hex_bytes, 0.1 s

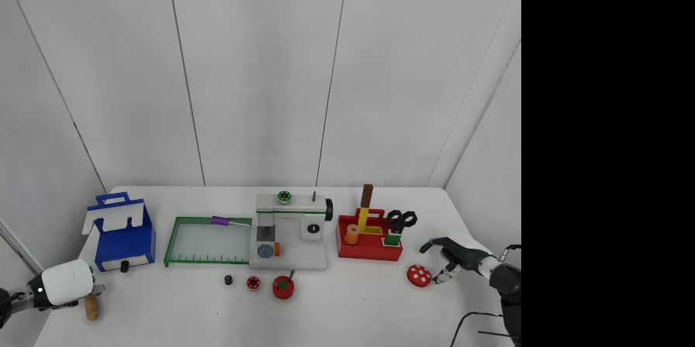R 450 777 479, -71 70 1, 2 0 100, 78, tips -64 103 176, -57 203 165, -41 122 106, -59 127 97, -85 124 93. L -451 784 394, -16 94 29, 88 1 47, 42, tips -5 121 187, -5 184 181, 5 124 115, 24 130 113, 45 130 116. Camera 828, -1 67 74, 100 1 0

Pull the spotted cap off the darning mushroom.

7D17F680C8008008001DE8008008008008008008008008008008008008008008008008008008008008007B2800800800800800800800800800800800800800800800
